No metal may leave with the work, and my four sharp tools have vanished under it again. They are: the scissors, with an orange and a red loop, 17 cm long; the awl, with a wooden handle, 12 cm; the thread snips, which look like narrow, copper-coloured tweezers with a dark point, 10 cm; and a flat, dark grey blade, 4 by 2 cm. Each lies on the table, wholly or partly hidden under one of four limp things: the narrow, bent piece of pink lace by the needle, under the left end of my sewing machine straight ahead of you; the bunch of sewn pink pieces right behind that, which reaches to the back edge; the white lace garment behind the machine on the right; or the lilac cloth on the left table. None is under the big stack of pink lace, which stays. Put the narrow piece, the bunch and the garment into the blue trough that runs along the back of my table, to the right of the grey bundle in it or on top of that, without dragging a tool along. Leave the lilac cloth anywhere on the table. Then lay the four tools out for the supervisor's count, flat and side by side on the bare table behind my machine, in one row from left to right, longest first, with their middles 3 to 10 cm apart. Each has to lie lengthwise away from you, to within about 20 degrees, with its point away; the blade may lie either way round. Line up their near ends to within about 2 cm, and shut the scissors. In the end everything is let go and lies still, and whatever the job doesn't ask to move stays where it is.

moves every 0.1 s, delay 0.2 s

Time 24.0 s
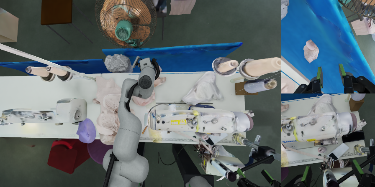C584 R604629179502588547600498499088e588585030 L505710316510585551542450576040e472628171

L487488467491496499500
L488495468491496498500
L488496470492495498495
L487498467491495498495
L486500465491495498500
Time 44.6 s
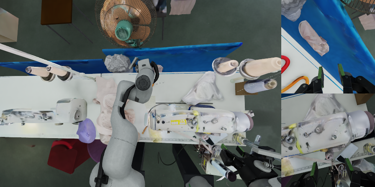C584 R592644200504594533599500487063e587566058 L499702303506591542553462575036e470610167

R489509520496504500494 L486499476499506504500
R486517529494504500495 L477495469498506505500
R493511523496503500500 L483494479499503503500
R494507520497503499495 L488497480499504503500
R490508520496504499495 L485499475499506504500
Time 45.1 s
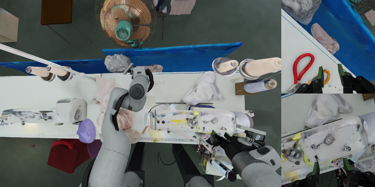C584 R587651212505597526598499481057e586559080 L491700291502592539562468572036e465595160

R485515530494504499495 L476495468498506505500
R493511523496502500500 L484494479499503503500
R495509519496503500495 L488497480499504503500
R491510519495505500495 L485499476498506503500
R486518530494505499500 L476495469498506504500
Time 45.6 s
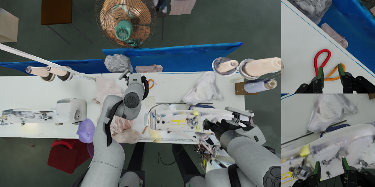C584 R581656222507598518597497475048e586558098 L483699279498593536571475566036e462586153

R493513523496503499500 L484494479499503502500e499484485
R496511517496504500500 L489498480499503502500e501486486
R494514517496506500500 L485500476499506503500
R490524526494507500500 L475495470499506504500
R494518520496505500500 L483495479500503502500
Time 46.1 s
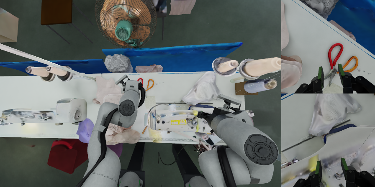C584 R576665234509599509594495467047e587561114 L473697267496594534577482561036e460579146

R495519511495505500494 L488498480499503501500
R495523513496507500494 L485499477499505502500
R493530520494509500500 L474496469499506503500
R497520517496505500500 L485495479500504501500
R499517512497505500500 L488498480499503501500
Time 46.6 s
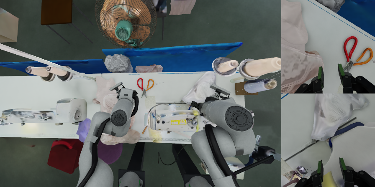C584 R573678242508600499590492456041e587568130 L463695255494594533582486555036e458573138

R499520510496509500500 L484499477499505501500
R498533515495510501500 L475497469499505502500
R499524514497506501500 L484496479500503501500
R500518510497506500500 L488498481499503501495
R498520508496509500500 L485499478499505501495
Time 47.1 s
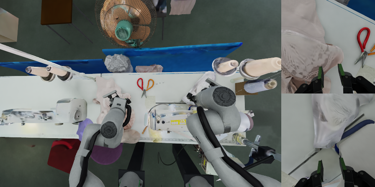C584 R572690248507599492583489445041e587578145 L455694244493595532586490549036e456567129

R498535513495510500500 L474497469499505501500
R500526511497506500500 L484497479500503501500
R500518510497506500500 L488498481499503500500
R499519509496509500500 L484499478499505501500
R500535513494510499500 L474498469500505501500
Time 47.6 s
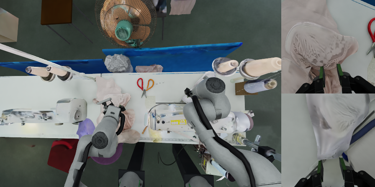C584 R572701252506599485575486436041e586588154 L448693235494595530590492544031e456564122

R500527511496506499500 L485497479
R499504505 L489499481500503500500
R499490500 L482499478499505501500
R500496498 L473498469499505501500
R500505499 L485497479
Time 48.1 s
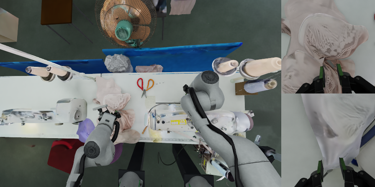C584 R572709255505598479569481430041e585596161 L436692221494595530593494536031e458561115

R500503500 L488498482500503500500
L482500478500504500500
R500498500 L473500469500504500500
L485499479
L487499482500503501500
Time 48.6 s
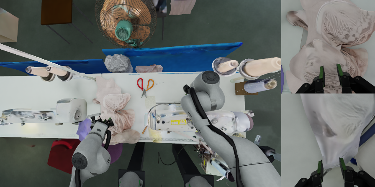C584 R572709255505598479569482430041e585596160 L426692210496595530595495530031e461560108

L481501478499505501500
L473501469499505501500
L485500480
L487501483500503500500
L482504478500504500500
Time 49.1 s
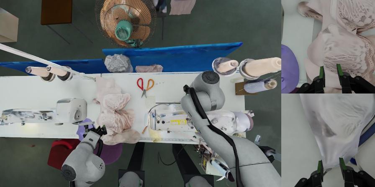C584 R572710255505598479569481430041e585596160 L418692200496596529597496524031e462559103

L473504470500505500500
L485502481500503501500
L487504485499503500500
L481509480499505501500
L472512472499505501500
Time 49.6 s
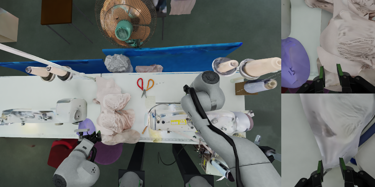C584 R572710255505598479569481430041e585596160 L410693191498596529598497517031e461558101

L484507483499503500500
L488513490499504500500
L484522490498505501500
L478528485498504501500
L487517493499503501500
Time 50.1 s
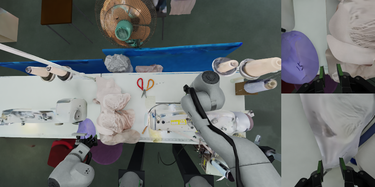C584 R572710255505598479569482430041e585596160 L399700182499596526600498509031e457559103

L492511497499503500500
L493513496499503501500
L491518495498502500500
L493514497
L495509498499501500500
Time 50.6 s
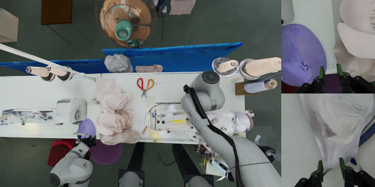C584 R572710255505598479569482430041e585596160 L394709179500597523600499503031e449562111

L496507497
L496507497500501501500
L496507497500501501500
L497507497499501500500
L496507498
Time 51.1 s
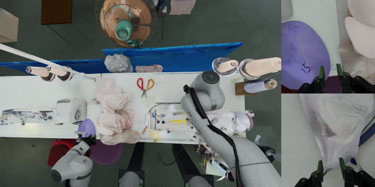C584 R572710255505598479569482430041e585596160 L392713179500597522600500502031e446564115

L497505498
L499502497
L500500498
hold
L500499498
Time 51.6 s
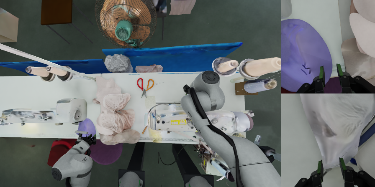C584 R572710255505598479569482430041e585596160 L391715179501598521600499501031e444565117

L500500498
L500500498
hold
hold
hold
R500503500
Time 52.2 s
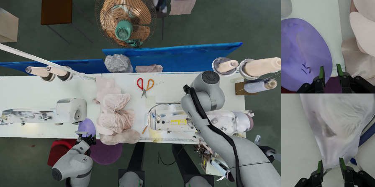C584 R572710255505598479569481430041e585596160 L391715178500598522600499501031e444565117

R499506500
R499507501
R499507502
R499506502
R499506502
R499506501
R500507501
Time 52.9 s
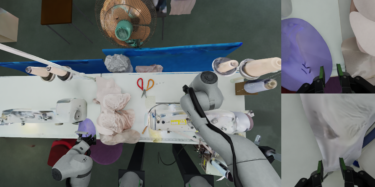C584 R571714256505598479569481430041e585598161 L391715178500598522600499501031e444565117

R500506501
R500507501
R500506500
R500507500
R500508500
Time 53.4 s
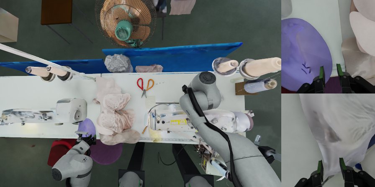C584 R571716256505598479569481430041e585599162 L391715178500598522600499501031e444565117

R500509500
R500509500
R500500500
R500500500
hold
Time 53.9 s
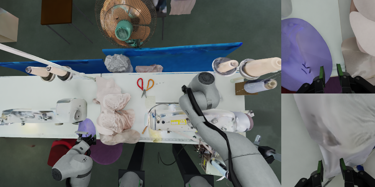C584 R571718256505598479569482430041e585600163 L391715178500598522600499501031e444565117

hold
hold
L500503500
L499506500
L499507500
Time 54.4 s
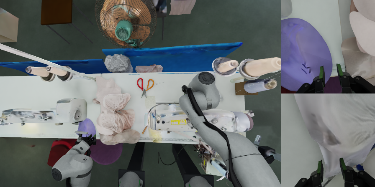C584 R571718256505598479569481430041e585600163 L391715178500598522600499501031e444565117

L498508501
L498507502
L498507501
L499508501
L499508501
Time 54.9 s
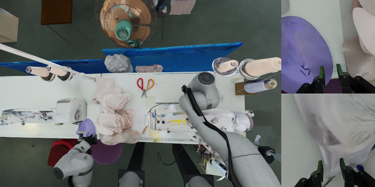C584 R571718256505598479569482430041e585600163 L391719178500598522600499501031e442566120

L499508501
L499507501
L499507501
L499507501
L499505501
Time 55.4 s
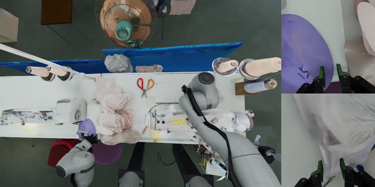C584 R571718256505598479569482430041e585600163 L391722178500598522600499501031e440568122

L500500500
hold
hold
hold
hold
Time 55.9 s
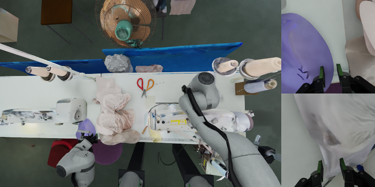C584 R571718256505598479569482430041e585600163 L390722178500598522600500501031e439568122

hold
hold
hold
R500503500500500500495 L500501500500500500493
R500505500500500500495 L500501500500500500493
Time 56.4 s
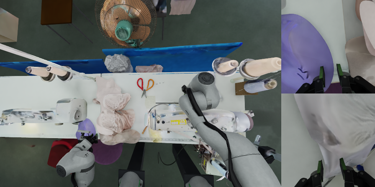C584 R571718256505598479569482430041e585600163 L391722178500598522600499501031e439568122

R500505500500500500461 L500501500500500500471
R499504501500500500464 L500501500500500500476
R499504501500500500467 L500501500500500500480
R501506499499500500476 L500501500500500500489
R503507498499500501488 L499500501500500500492
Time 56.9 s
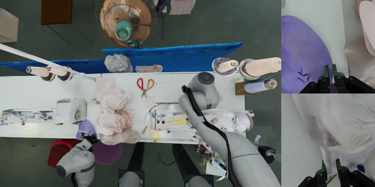C584 R570718256505598480569482430011e585600163 L391722178500598522600499501009e439568122

R503507498499500501490 L499500501500500500492
R503507498500500500490 L499500501500500500492
R503507498500500500490
R503507498
R503507498
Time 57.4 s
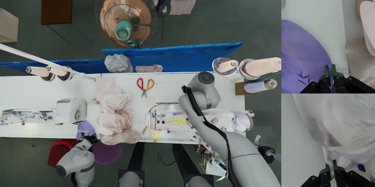C584 R570718256505598480569482430010e585600163 L391722178500598522600499501009e439568122

R503507498
R503507498
R503507497
R503507497
R503507497
R503507497
R503507497
R503507497
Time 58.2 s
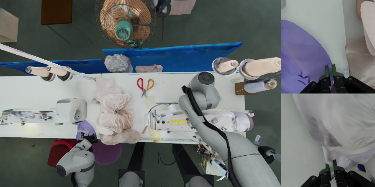C584 R570718256505598480569482430010e585599162 L390722178500598522600499501009e440567121

R503507497
R503507497
R503497495501501499490 L498489499
R504487492504502498490 L496479498
R505470488508504497490 L494462498
R503456488510505497490 L494454497
R503451486510504497490 L488452497
R504455488509504497490 L484455496
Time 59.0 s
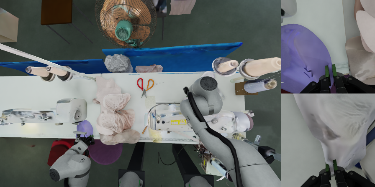C584 R572707253507599489564488424010e585589155 L388710178500598522600499501009e445564114

R507455491508504498490 L475460497
R509451492507503498490 L470462498
R512448495505502499490 L463466499
R513449496503501500490 L461468500
R514448499 L459470501
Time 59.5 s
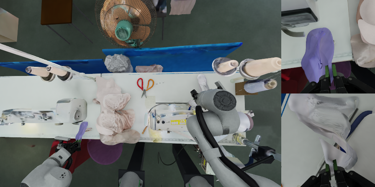C584 R576682249510599503559497419010e585573138 L373689176500598522600499502009e450560103

R515447500501500501490 L458472500
R514446500 L457473500
R514447499501500502490 L456472501
R511460499 L475483502
R507475499 L494495501
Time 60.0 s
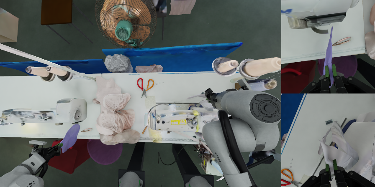C584 R583656250508599506558500419010e587567129 L351674175500598521600500502009e446561105

R503486500 L504502501
R502487501 L501498501
R503486499 L501496501
R503489499 L501497501
R502490499
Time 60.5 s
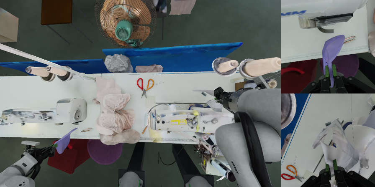C584 R586647250508600506558500419010e588566126 L349673175500598521600499501009e443562106

R502490499
R502490499
R502490499
R501492499
R500495499
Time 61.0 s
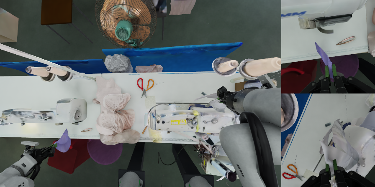C584 R587643250508600506558500419010e588566126 L349672175501598521600499501009e444562106

R500497498
R500497498
R500497499
R500498499
hold
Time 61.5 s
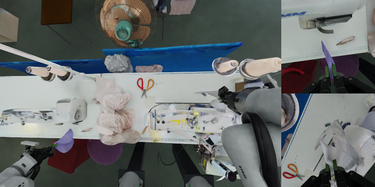C584 R587642250508600506559500419010e588565126 L349672176501598522600499501009e444562106

hold
hold
hold
hold
hold
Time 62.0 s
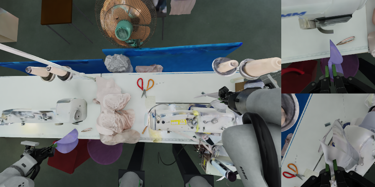C584 R587642250508600506559500419010e588565126 L349672176500598522600499501009e444562106

hold
hold
hold
hold
hold
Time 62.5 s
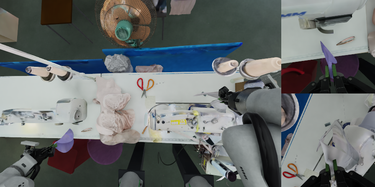C584 R587642250508600506559500419010e588565126 L349672176501598522600499501009e444562106

hold
hold
hold
hold
hold
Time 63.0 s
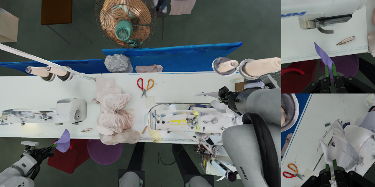C584 R587642250508600506559500419010e588565126 L349672176500598522600499501009e444562106

hold
hold
hold
hold
hold
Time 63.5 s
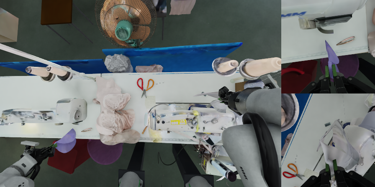C584 R587642250508600506559500419010e588565126 L349672176500598522600499501009e444562106

hold
hold
hold
hold
hold
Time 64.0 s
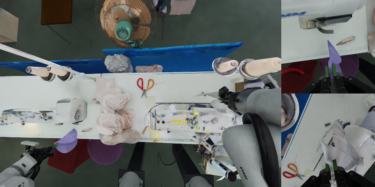C584 R587642250508600506559500419010e588565126 L349672176500598522600499501009e444562106

hold
hold
hold
hold
hold
